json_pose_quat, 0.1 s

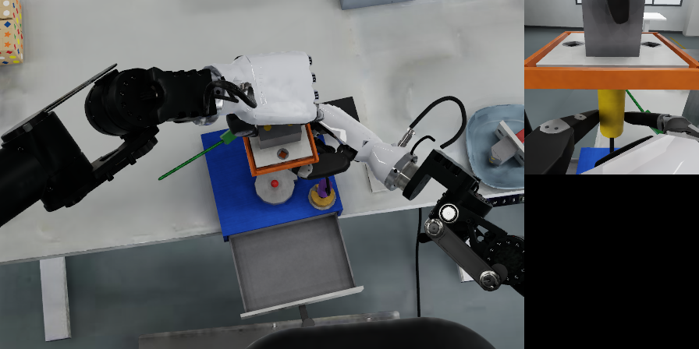R 415 0 218, -18 97 -14, 98 18 1, 21, tips -15 123 191, -16 172 200, -26 128 150, -48 134 144, -69 139 137. L 417 0 306, -20 -6 -98, 19 -98 2, 51, tips 57 120 194, 59 193 202, 60 136 146, 80 139 136, 101 145 128. Camera 95 35 1181, 29 -1 -96, -5 -100 0
{"right": {"position": [0.415, 0.000, 0.218], "rotation": [0.502, -0.481, -0.581, -0.424], "gripper": 0.021, "thumb": [-0.015, 0.123, 0.191], "index": [-0.016, 0.172, 0.200], "middle": [-0.026, 0.128, 0.150], "ring": [-0.048, 0.134, 0.144], "little": [-0.069, 0.139, 0.137]}, "left": {"position": [0.417, 0.000, 0.306], "rotation": [0.020, 0.990, 0.092, -0.103], "gripper": 0.051, "thumb": [0.057, 0.120, 0.194], "index": [0.059, 0.193, 0.202], "middle": [0.060, 0.136, 0.146], "ring": [0.080, 0.139, 0.136], "little": [0.101, 0.145, 0.128]}}

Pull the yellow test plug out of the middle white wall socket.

{"right": {"position": [0.414, -0.001, 0.206], "rotation": [0.503, -0.484, -0.579, -0.420], "gripper": 0.005}, "left": {"position": [0.413, 0.003, 0.298], "rotation": [0.010, 0.990, 0.092, -0.109], "gripper": 0.034, "thumb": [0.057, 0.119, 0.194], "index": [0.059, 0.192, 0.202]}}
